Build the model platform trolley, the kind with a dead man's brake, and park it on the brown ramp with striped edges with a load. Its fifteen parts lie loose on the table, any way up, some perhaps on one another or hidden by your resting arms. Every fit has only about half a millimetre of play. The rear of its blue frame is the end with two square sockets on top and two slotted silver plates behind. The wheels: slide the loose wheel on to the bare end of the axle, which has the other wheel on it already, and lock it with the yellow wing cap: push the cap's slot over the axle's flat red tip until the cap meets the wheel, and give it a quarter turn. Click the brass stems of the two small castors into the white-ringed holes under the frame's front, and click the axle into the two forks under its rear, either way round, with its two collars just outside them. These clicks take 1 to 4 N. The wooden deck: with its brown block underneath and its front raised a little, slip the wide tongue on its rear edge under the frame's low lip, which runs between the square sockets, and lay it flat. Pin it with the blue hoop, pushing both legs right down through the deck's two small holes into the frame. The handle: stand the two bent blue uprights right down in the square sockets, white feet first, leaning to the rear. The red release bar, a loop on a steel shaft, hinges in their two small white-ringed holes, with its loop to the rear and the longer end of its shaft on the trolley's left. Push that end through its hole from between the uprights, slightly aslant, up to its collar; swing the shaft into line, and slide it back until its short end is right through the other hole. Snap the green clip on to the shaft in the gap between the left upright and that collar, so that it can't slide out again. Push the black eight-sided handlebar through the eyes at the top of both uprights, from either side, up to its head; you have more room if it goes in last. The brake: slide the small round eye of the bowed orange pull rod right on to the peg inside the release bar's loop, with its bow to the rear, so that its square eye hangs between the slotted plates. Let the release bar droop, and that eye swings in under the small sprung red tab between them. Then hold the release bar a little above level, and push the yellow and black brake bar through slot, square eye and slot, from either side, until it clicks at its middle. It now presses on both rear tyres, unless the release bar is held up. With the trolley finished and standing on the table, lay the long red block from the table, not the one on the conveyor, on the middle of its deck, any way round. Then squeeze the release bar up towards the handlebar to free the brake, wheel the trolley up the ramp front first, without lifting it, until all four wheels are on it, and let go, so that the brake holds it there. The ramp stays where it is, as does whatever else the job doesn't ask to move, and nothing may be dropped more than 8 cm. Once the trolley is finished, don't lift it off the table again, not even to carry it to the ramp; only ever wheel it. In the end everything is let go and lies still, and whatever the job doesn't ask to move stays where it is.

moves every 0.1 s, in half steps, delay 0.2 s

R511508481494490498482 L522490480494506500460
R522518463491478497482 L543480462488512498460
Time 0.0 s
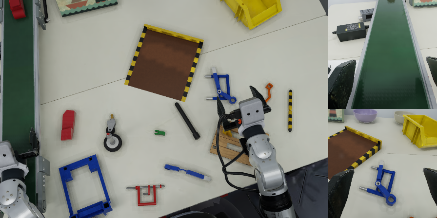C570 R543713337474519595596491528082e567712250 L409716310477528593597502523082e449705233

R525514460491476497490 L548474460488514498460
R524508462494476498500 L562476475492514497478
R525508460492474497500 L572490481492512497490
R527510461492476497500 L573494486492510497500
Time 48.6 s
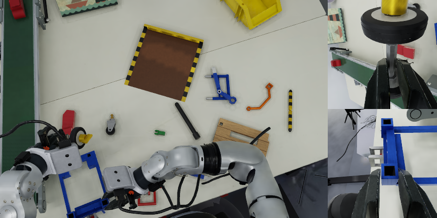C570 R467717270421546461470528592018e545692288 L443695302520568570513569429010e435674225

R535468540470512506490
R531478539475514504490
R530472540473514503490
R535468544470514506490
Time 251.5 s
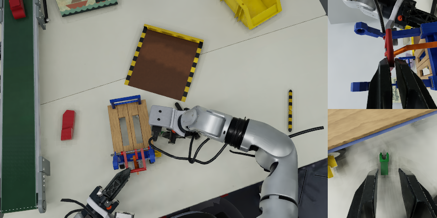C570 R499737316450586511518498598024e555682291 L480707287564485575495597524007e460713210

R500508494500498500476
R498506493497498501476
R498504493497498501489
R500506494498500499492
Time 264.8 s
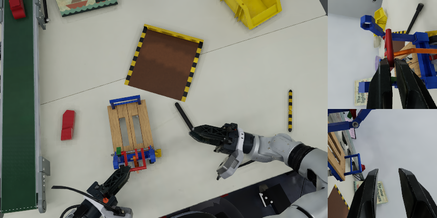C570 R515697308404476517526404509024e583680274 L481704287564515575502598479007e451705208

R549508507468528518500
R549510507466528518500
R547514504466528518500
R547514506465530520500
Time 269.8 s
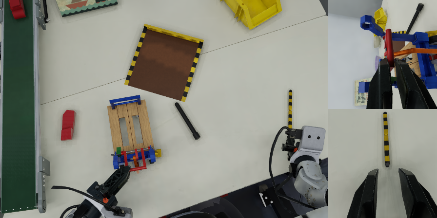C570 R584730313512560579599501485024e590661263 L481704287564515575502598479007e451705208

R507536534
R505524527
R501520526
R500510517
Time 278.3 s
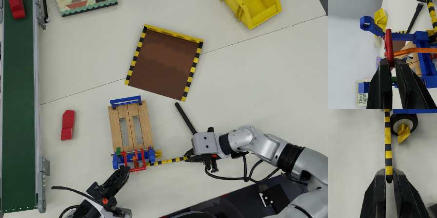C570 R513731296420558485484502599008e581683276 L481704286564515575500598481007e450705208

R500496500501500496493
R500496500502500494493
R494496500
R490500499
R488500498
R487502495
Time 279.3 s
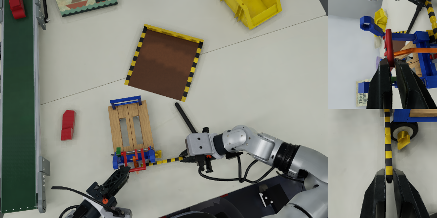C570 R509730296422560486483501599008e580683277 L481704286564515575500598481007e450705208

R487500495
R485500495
R483502494
R487502495
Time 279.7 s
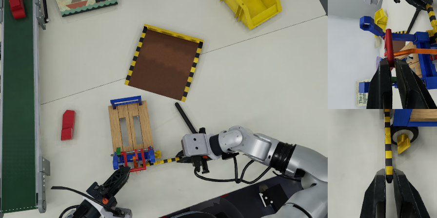C570 R507730295422561486484501599008e579684278 L481704286564515575500598481007e450705208

R487500495
R483500494
R484500492
R482502491 L504500499
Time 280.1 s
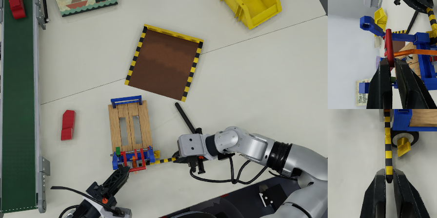C570 R505730296422561487484501599008e577685279 L480704287564515576500598480007e450705208

R483502490 L505500498
R483502490 L505500498
R483500490 L505500498
R481500489 L504500499
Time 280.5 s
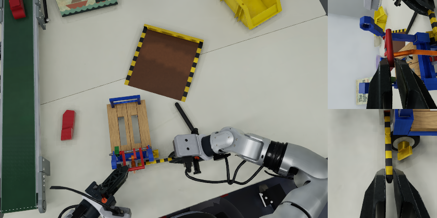C570 R502730295422561487484501599008e575686280 L480704287564515576500598480007e450705208

R483500490 L503500499
R481500489
R480500491
R480500491
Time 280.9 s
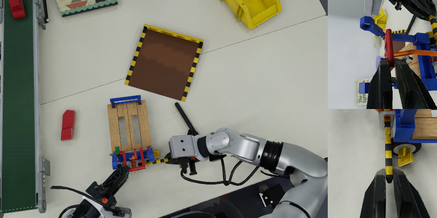C570 R500730295422561487484501599008e574687281 L480704287564515575500598480007e450705208

R480500491
R480498491
R482498491
R482500491
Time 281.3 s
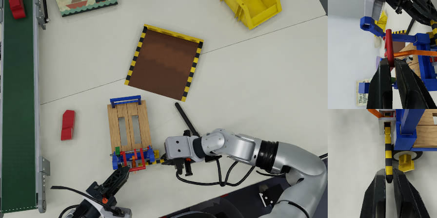C570 R498730294422561487484501599008e572687282 L480704286564515575500598481007e450705208

R480500491
R480500491
R486500491
R492498493
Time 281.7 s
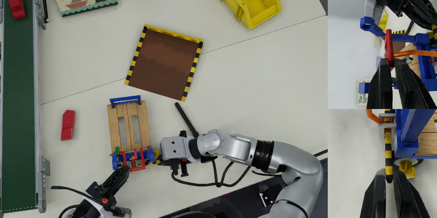C570 R495730294422561487484501599008e570688283 L480704286564515575500598481007e450705208

R496498494
R497498497
hold
hold
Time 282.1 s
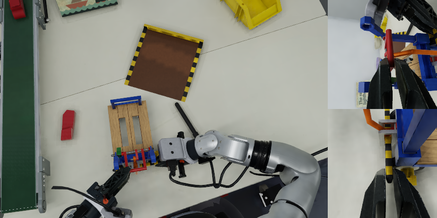C570 R494730293422561486484502599008e570689283 L481704286565515574500598481007e450705208

hold
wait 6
R500500500500500500514
R500500500501500498507
hold
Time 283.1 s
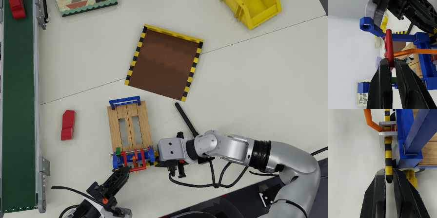C570 R494730293422561486484502599009e569688283 L481704286565515575500598481007e450705208

hold
R503504499
hold
hold
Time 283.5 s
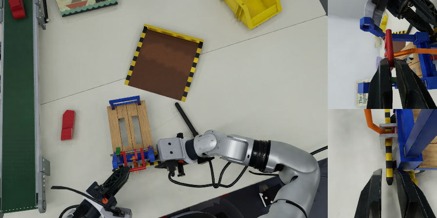C570 R494730293422561486483502599015e569688283 L480704286564515575500598481007e450705208

hold
R514490503
R528478506
R534468506
R533464503500498500500
R529476508498514499516
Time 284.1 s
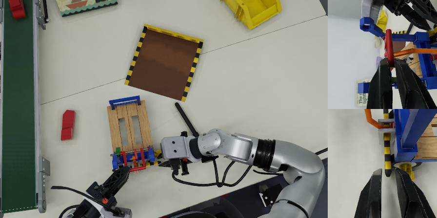C570 R498728294423563487484501599015e572686282 L480704286564515575500598481007e450705208

R525490513499530497516
R524500515499542497509
R527500518499544497500
R529500519499544497500
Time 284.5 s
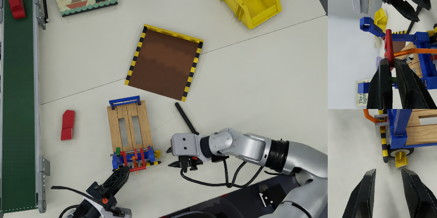C570 R503725295423564497498502600030e577683280 L480704286564515575500598481007e450705208

R529500521499544497500
R529502521499544496500
R529502521499544496500
R529502519499544496500
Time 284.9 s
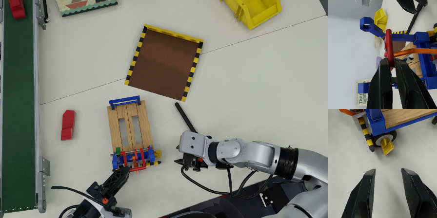C570 R508726299427566517525502597030e581682276 L480704286564515575500598481006e450705208

R531504520499544496500
R533504520498546495500
R533504520498546495500e505520485
R532504518497546497500e503522484
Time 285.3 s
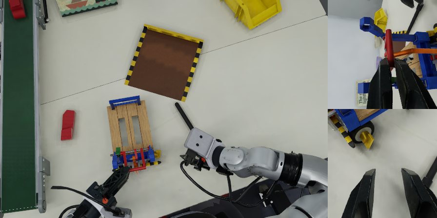C570 R513727302436568536550501587030e582684274 L480704286564515575500598481006e450705208

R532504518499544497500
R531502520499542496500
R524502515499536497500
R521504512499530497500
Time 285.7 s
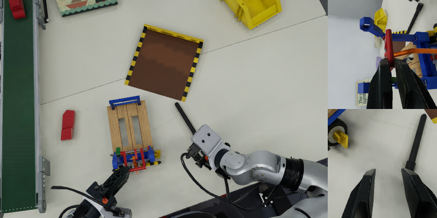C570 R519728305450570551571500570030e583687272 L480704286564515575500598481007e450705208

R514504507498518499500
R513502507500518500500
R516504508499520497500
R518504509499524497500
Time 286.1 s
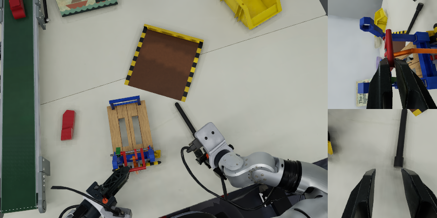C570 R521728307458570557580500560030e582689272 L480704286564515575500598481007e450705208

R519504507499522497500
R513504505498516499500
R508504503498508499500
R502504501
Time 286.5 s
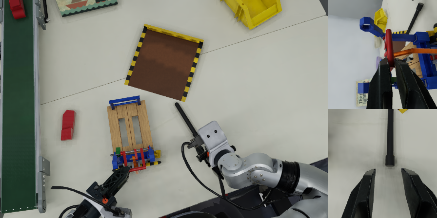C570 R524728308466571562587498550030e581690271 L480704286564515575500598481007e450705208

R504502501
hold
hold
hold
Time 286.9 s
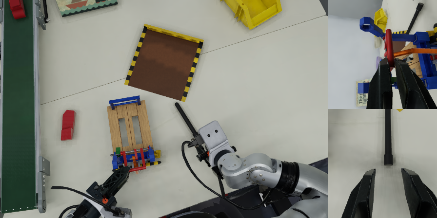C570 R524728308466571562587499549030e581691271 L480704286564515575500598481007e451705208

R497524514503502499500 L497502497511502500494
R491548526 L492502493522504499494
R489552530504502499500 L494506494528504499494
R493542525 L497506497529502502494
R493528521 L501504498518502502494
R491524518 L501500498509500503494
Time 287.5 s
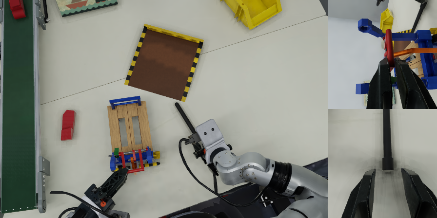C570 R522736312468571563588499547030e578694271 L479705286565504575500600494007e453707208

R494514511
R496506505
R497500501503498499470 L502496501
R498500499501498498470
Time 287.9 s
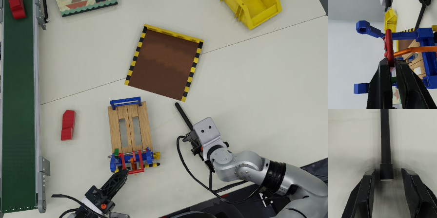C570 R522739315468570563588498547030e577696272 L479705286566503575498600498007e454708208

R498500499501498498484
R496500499501498498486
R498500499500498500486
R499500497500500500486
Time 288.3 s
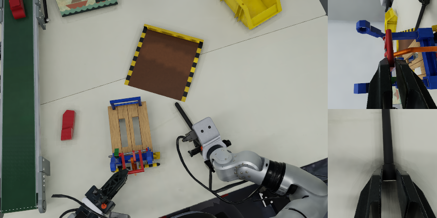C570 R521739315467570563588498547015e577696272 L479705286566503575498600498007e454708208

R500486500
R500476500
R498468499
R497476501
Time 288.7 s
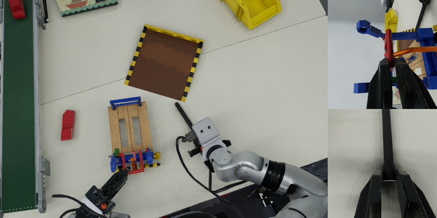C570 R521738314468571563588497548015e577696272 L480705285566503575498600498007e454708208

R498480499
R497480501
R499478502
R499478502
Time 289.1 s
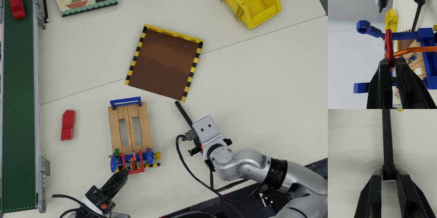C570 R521735314468571563588497548015e577694273 L480705285566502575498600498007e454708208

R499478502
R497480501
R499486502
R499492502
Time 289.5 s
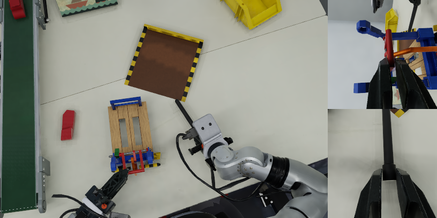C570 R521732314468570563588497548015e577693274 L480705285566502575498600498007e454708208

R499494502
R499494502
R499494504
R499494504
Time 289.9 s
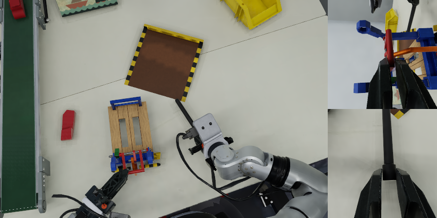C570 R521731314468571563588497548015e577693274 L480705285566502575498600498007e454708208

R499496502
hold
hold
hold
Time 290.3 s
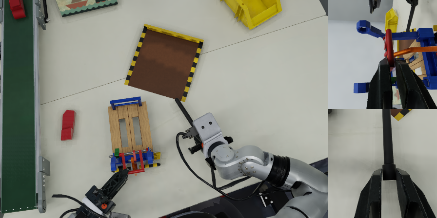C570 R521730314468570563588498548015e578691274 L480705285566502575498600498007e454708208

hold
R501478492500484500490
R502456484500468500490
R501444475497458501490
R494444470497454503490
R496448471497454503490
R497450473497456503490
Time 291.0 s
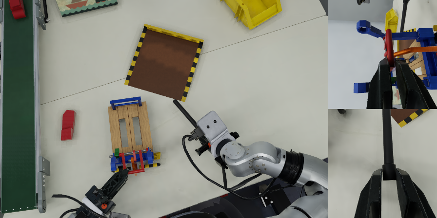C570 R523722312456570556576497565015e583683274 L480705285566502575498600498007e454708208

R499454474497456503490
R501458473497456501490
R502460475498458499490
R503460480500458500490e509476486
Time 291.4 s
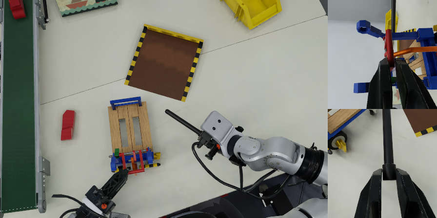C570 R522714307443570542558499581015e586674272 L480705285566502575498600498007e454708208

R505464480499458502490e507482487
R510466484499460502490
R509466486500460500490
R507466486502458501490
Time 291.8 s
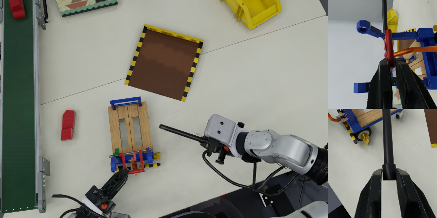C570 R523707301432571521530502595015e588668269 L480705285566502575498600498007e454708208

R507470486502458501490
R507474486501460503490
R508480484499460502490
R510486484500462500490
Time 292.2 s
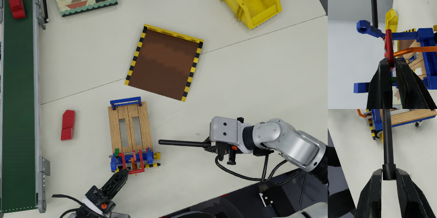C570 R523702297428570501504502600015e588664269 L480705285566502575498600498007e454708208

R509492493500474500490
R502500501500490500490
R492502504
R489502502
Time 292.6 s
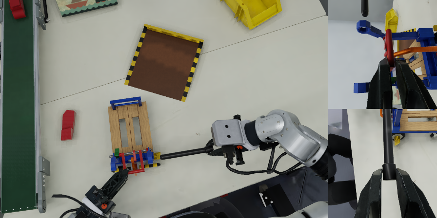C570 R524700294429569488485501599015e587664269 L480705285566502575498600498007e454708208

R489504500
R487504500
R491504501
R497506501
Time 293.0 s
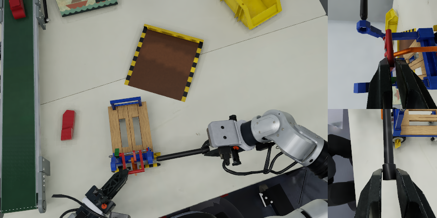C570 R521699294429569489484500599015e587666271 L480705285566502575498600498007e454708208

R503504503
R502502505
R502500505
R502502505
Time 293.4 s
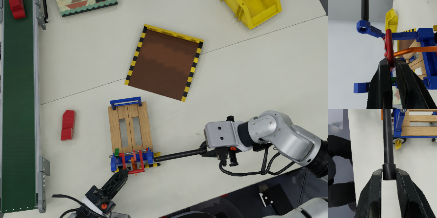C570 R520700293429570488485501599015e586666272 L480705285566502575498600498007e454708208

hold
hold
hold
hold
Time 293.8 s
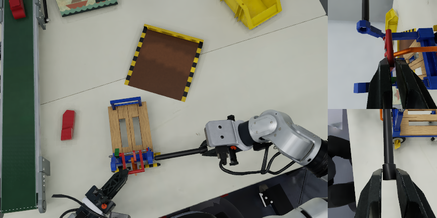C570 R521700294429570489486501599015e586666272 L480705285566502575498600498007e454708208

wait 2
R499498496498498499490
R500498494497496501490
R500498494
hold
R498496499
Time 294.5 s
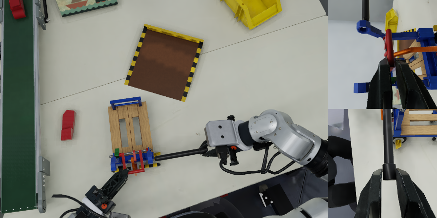C570 R521700293429569487485503599015e586666272 L480705285566502575498600498007e454708208

hold
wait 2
R499496502
R501494504
R501496504
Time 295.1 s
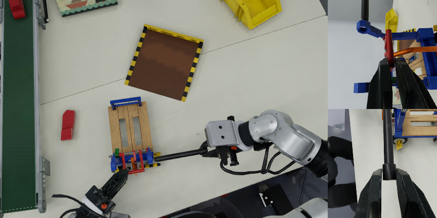C570 R521700293429569487484503599015e586666272 L480705285566502575498600498007e454708208

R502502505
R496504501
R489504500
R488504498
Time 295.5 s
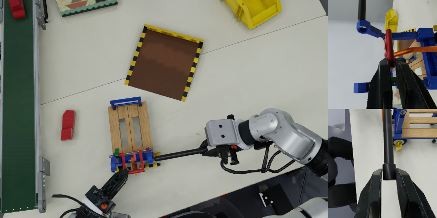C570 R520699294428569487484503599015e586666272 L480705285566502575498600498007e454708208

R488506498
R486506497
R487504495
R487502495
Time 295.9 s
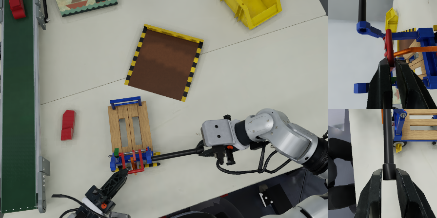C570 R518699294429569487484502599015e585668274 L479705286565502576499600498007e454708208

R485502495
R485502495
R487504495
R487504495
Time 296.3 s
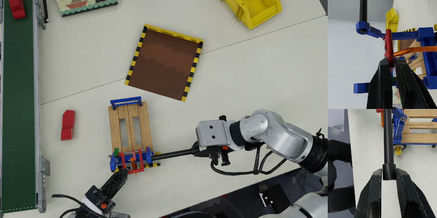C570 R516699293429569487485502599015e583669276 L479705286565502576499600499007e454708208

R487502495
R485502495
R484502497
R486502497
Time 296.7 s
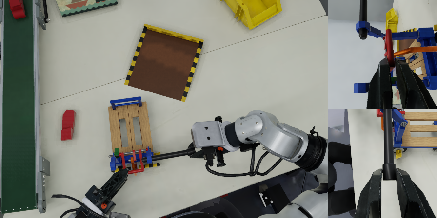C570 R514699293429569487485502599015e582669278 L479705286566502576499600498007e454708208

R487504495
R485504495
R485502495
R484502497
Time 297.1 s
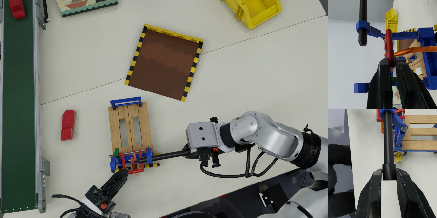C570 R511699292429569487485503599015e579671280 L479705286566502576499600498007e454708208

R484502497
R487502495
R487502495
R484502497
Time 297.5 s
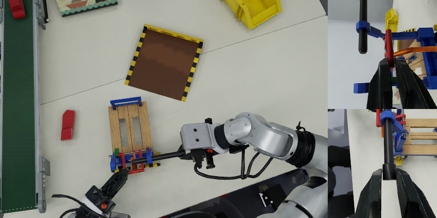C570 R508699292429569487484502599015e577671283 L480705286566502576499600498007e454708208

R484502497
R486502497
R484502497
R486502497
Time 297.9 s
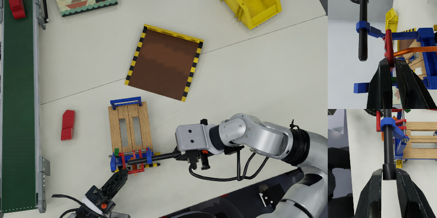C570 R506699291429569487484502599015e575672284 L480705286566502576499600498007e454708208

R486502497
R486502497
R486502497
R484502497
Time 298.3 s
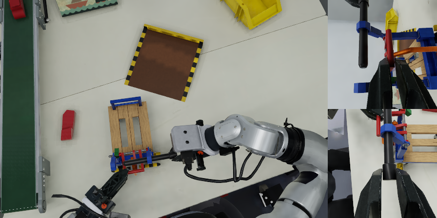C570 R504699291429569487484502599015e573673286 L480705286566502575499600498007e454708208

R484502497
R486502497
R486502497
R484502497
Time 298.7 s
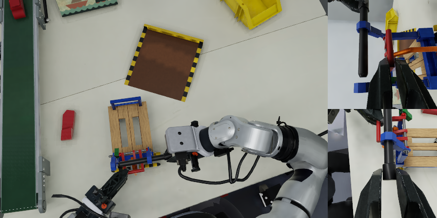C570 R501699290429569487484502599015e570674287 L480705286566502575499600498007e454708208

R484502497
R486502497
R484502497
R487502495
